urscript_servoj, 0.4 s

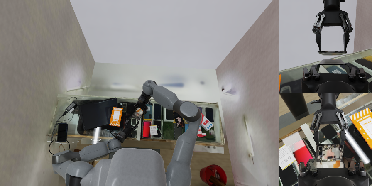R joints 28 70 -88 66 29 22 -72, 459 -24 114, -35 20 -92, 50 86 0, 70. L joints 49 -48 41 -101 -30 -12 -34, 429 -3 85, 85 -49 -19, -50 -87 -1, 69. Camera 74 -36 1360, 42 1 -91, 6 -100 1
servoj([0.4931, 1.2270, -1.5384, 1.1450, 0.5032, 0.3817, -1.2595]) # right
rq_move(56) # right
servoj([0.8569, -0.8438, 0.7235, -1.7588, -0.5192, -0.2078, -0.5929]) # left
rq_move(59) # left

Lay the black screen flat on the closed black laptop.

servoj([0.4948, 1.2253, -1.5384, 1.1450, 0.5038, 0.3823, -1.2612]) # right
rq_move(98) # right
servoj([0.8573, -0.8448, 0.7239, -1.7632, -0.5171, -0.2076, -0.5947]) # left
rq_move(77) # left
